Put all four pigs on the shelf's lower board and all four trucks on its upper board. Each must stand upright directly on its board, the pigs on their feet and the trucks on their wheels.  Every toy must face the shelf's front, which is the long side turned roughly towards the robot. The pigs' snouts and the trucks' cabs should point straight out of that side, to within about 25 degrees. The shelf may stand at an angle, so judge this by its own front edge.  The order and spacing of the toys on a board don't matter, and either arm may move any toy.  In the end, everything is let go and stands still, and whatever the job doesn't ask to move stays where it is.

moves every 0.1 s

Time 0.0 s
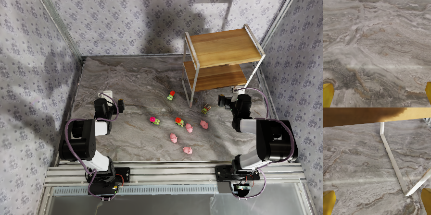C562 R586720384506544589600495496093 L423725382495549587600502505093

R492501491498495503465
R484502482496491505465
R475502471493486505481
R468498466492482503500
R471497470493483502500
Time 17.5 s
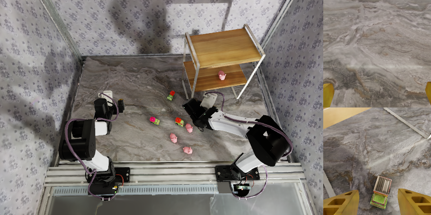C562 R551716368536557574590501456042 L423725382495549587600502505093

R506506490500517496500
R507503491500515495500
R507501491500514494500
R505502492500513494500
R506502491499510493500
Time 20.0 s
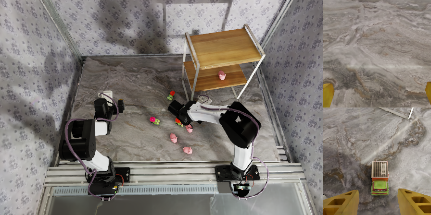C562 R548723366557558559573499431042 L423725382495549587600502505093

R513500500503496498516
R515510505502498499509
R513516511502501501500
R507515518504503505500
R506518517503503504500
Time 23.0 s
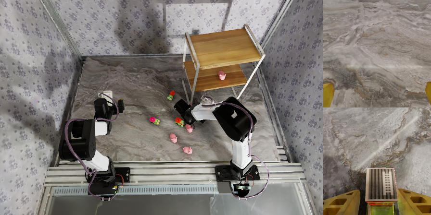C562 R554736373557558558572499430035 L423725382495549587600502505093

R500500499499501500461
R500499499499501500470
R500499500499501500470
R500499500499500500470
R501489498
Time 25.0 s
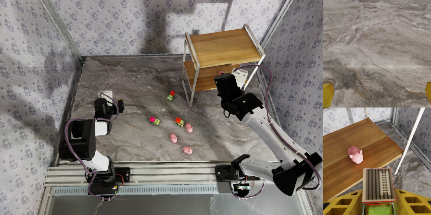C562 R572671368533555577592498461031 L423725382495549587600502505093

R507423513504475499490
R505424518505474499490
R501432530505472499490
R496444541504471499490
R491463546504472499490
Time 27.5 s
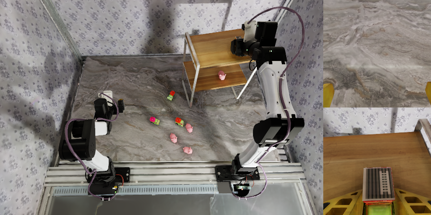C562 R578653409488556582599501514031 L423725382495549587600502505093

R496494509506496500490
R496495509506496499490
R496495508506496499490
R496495507506496500490
R497494506505497500490
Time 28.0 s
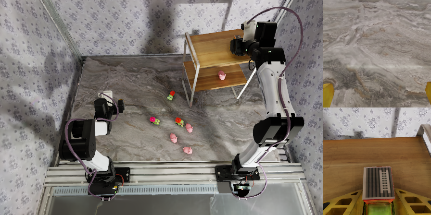C562 R577653411486553584599500517031 L423725382495549587600502505093

R498494503503498500490
R498495501
R499495501
R499495501
R500495501
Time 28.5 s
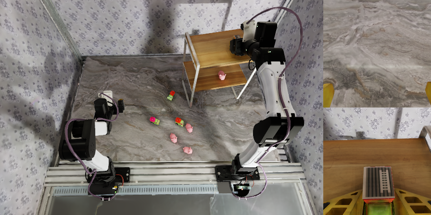C562 R577653411485553584598500518031 L423725382495549587600502505093

R500495501
R500495501
R500495501
R500495501
R500495501
R500496500
R500496500
R500497500
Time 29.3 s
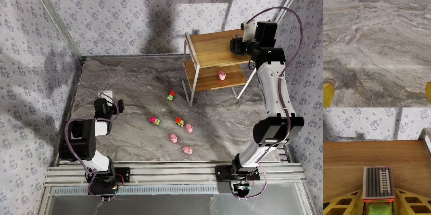C562 R577652411485552584598500518031 L423725382495549587600502505093

R500497500
R501497500
R501498500
R501498500
R500498500500501500520
R500497500500501500520
R501498500500501500518
R502498500
hold
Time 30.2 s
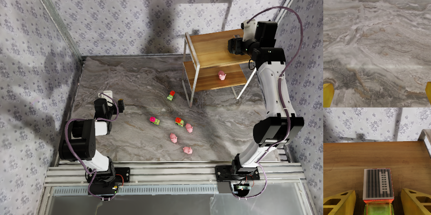C562 R577652411485552584598500518049 L423725382495549587600502505093

hold
R501494493
R502490487
R503483475
R503479464498502500500
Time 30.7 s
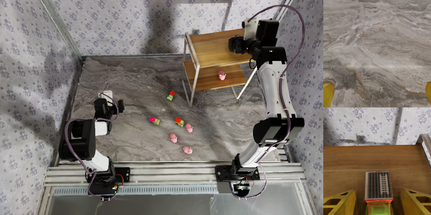C562 R577650411485551585598500518049 L423725382495549587600502505093

R501478451498503500500
R499474442499505500500
R497476439500506500500
R492493441497508500500
R483513445493507501500
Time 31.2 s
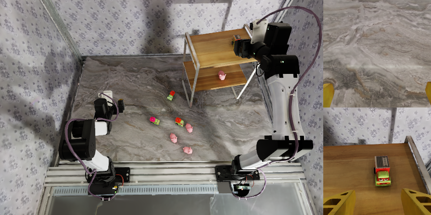C562 R575638393489547588599498513049 L423725382495549587600502505093

R480525449491508501500
R489524463492508501500
R491523466494509500500
R488524466495510500500
R482528462495510500500
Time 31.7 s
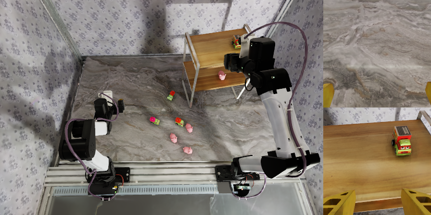C562 R565645381493552585600499509049 L423725382495549587600502505093

R480527464497511500500
R484528467498513500500
R487529472499514500500
R487530477500515500500
R487529481501516501500
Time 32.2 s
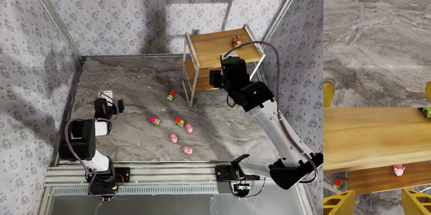C562 R552657371499556583600498503049 L423725382495549587600502505093

R486528482502516501500
R496519488503514501500
R495522491502514501500
R491528493502514500500
R481538492500513499500
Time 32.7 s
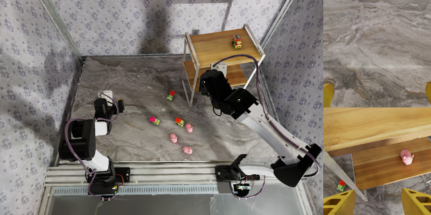C562 R544664366505555583600500493049 L423725382495549587600502505093

R488534494499511498500
R491532496500512498500
R491531496501513498500
R484537495501513498500
R490533495500511497500
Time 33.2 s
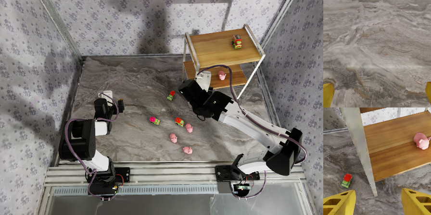C562 R533675366512557581599501485049 L423725382495549587600502505093

R492532497500511497500
R492530499501512497500
R486536500501512497500
R490527499501509497500
R491521501502509498500
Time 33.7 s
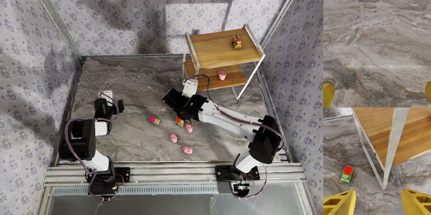C562 R525689366520559578597499476049 L423725382495549587600502505093

R489517505504510499500
R483523508503511498500
R490522504502509496500
R493523505501509495500
R494521507502509495500
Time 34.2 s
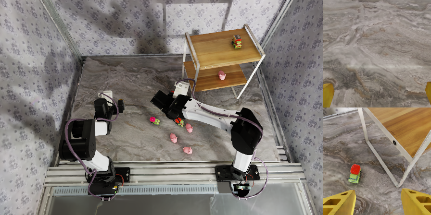C562 R515698371525559577594503467049 L423725382495549587600502505093

R490524512502509495500
R497522505500507493500
R499523507499507492500
R498522511500508493500
R494526516500509493500
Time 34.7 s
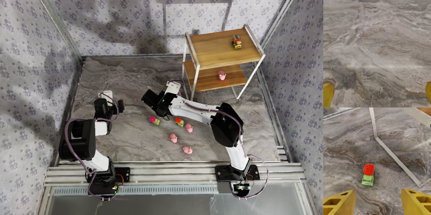C562 R507706377528559576592507461049 L423725382495549587600502505093

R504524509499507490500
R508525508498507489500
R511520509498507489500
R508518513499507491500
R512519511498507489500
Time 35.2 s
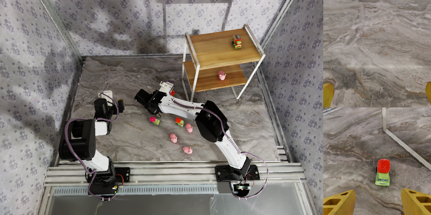C562 R499716384531560574589509456049 L423725382495549587600502505093

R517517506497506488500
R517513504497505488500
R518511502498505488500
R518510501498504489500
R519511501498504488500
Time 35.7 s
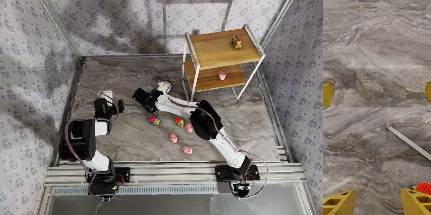C562 R497720387533560573588509453049 L423725382495549587600502505093

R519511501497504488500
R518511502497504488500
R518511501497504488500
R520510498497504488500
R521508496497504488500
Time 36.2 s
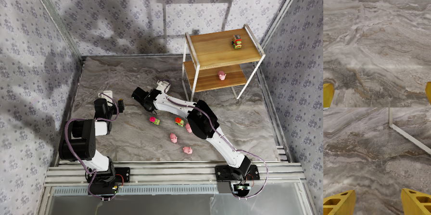C562 R496722389534560572587509452049 L423725382495549587600502505093

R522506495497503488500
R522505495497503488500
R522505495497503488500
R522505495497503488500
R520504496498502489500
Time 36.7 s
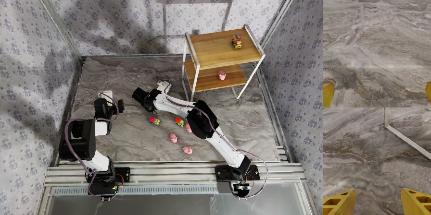C562 R498723389537559571587505450049 L423725382495549587600502505093

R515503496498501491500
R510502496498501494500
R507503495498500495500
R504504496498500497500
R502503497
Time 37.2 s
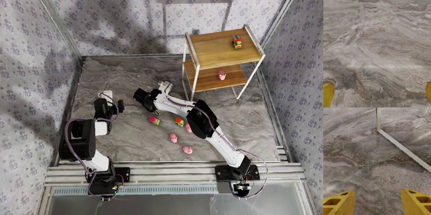C562 R501723389542558570586499449049 L423725382495549587600502505093

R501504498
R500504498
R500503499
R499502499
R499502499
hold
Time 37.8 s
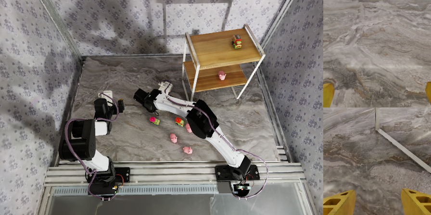C562 R501723388542558570586498449049 L423725382495549587600502505093

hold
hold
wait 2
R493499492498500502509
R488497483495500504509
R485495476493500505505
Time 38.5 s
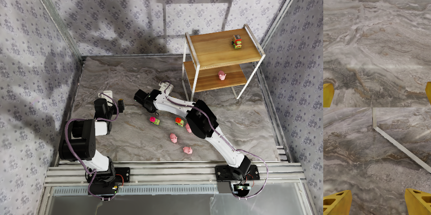C562 R502724387544559568585497448058 L423725382495549587600502505093

R479492472492499507500
R478490471492499507500
R482492476493499506500
R487494480493500505500
R490496483493500504500
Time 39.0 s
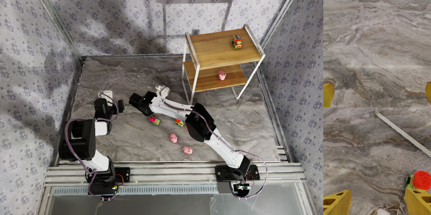C562 R496722379540565565586498449058 L423725382495549587600502505093

R490496485494500504500
R489495485495500504500
R489494485495500504500
R489494485495499504500
R490494486495499504500
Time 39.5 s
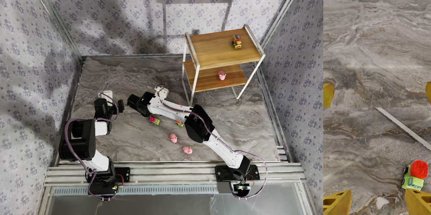C562 R494722376539568562586498448058 L423725382495549587600502505093

R492495489496499503500
R492494491497499503500
R493493493497499503500
R493494494498499503500
R493494494498499503500
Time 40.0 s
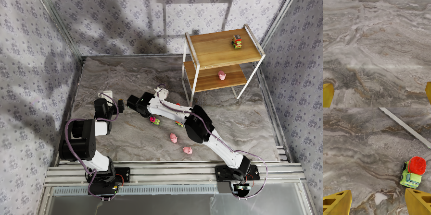C562 R494722375539569561585497448058 L423725382495549587600502505093

R493494494498499503500
R493494495498499503500
R496496497
R499498498
hold
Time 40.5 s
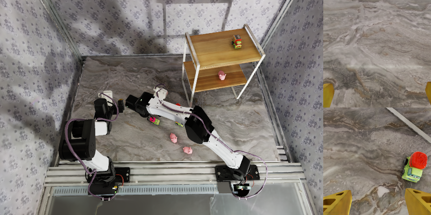C562 R492721373537571560586499449058 L423725382495549587600502505093

hold
hold
hold
R501498501
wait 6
R510500501499505500490
R520501501498509501490
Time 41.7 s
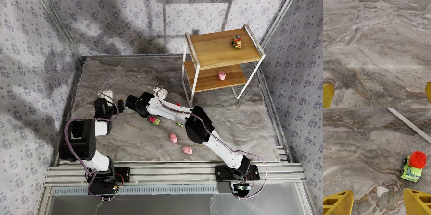C562 R493721373537572559586498448051 L423725382495549587600502505093

R534501500497515502494
R545500499495520504500
R540494500496518504500
R535495501498519507500
R529501500499519508500
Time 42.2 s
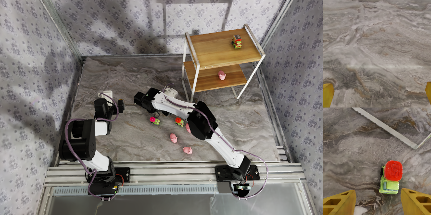C562 R506725373547575547574496433048 L423725382495549587600502505093

R524505498498516506500
R516511500498512506500
R511512502499509505500
R507515501499507504500
R503513504501506505500
